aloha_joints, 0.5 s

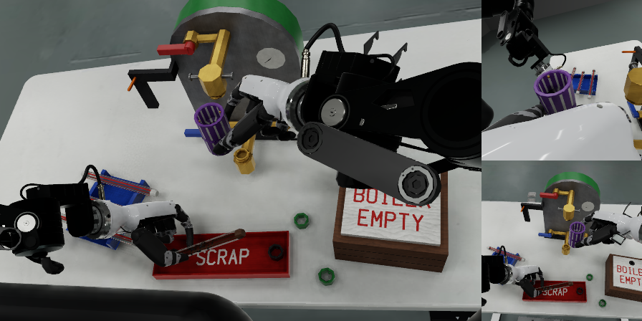R joints 110 -51 -17 122 -16 -13 -23, 342 -36 258, -13 91 -40, 98 5 -21, 37, tips -42 121 189, -44 177 205, -49 122 152, -69 128 142, -89 134 133. L joints -65 35 6 -117 44 17 44, 269 62 45, -28 -67 -69, 95 -7 -32, 14, tips 37 103 197, 40 153 209, 44 111 154, 66 116 149, 87 119 142. Camera 6 -209 714, 53 25 -81, 13 -97 -22
[-1.142, 0.619, 0.106, -2.034, 0.764, 0.290, 0.771, 0.14, 0.037, 0.103, 0.197, 0.040, 0.153, 0.209, 0.044, 0.111, 0.154, 0.066, 0.116, 0.149, 0.087, 0.119, 0.142, 1.913, -0.883, -0.301, 2.123, -0.278, -0.232, -0.402, 0.39, -0.042, 0.121, 0.189, -0.044, 0.177, 0.205, -0.049, 0.122, 0.152, -0.069, 0.128, 0.142, -0.089, 0.134, 0.133]

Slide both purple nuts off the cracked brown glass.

[-1.724, 0.115, 0.589, -1.920, 0.242, 0.569, 0.770, 0.00, 0.037, 0.102, 0.197, 0.040, 0.153, 0.209, 0.044, 0.111, 0.154, 0.066, 0.116, 0.149, 0.087, 0.119, 0.142, 1.913, -0.883, -0.301, 2.123, -0.278, -0.232, -0.402, 0.23, -0.042, 0.121, 0.189, -0.044, 0.177, 0.205, -0.049, 0.122, 0.151, -0.069, 0.128, 0.142, -0.089, 0.134, 0.133]
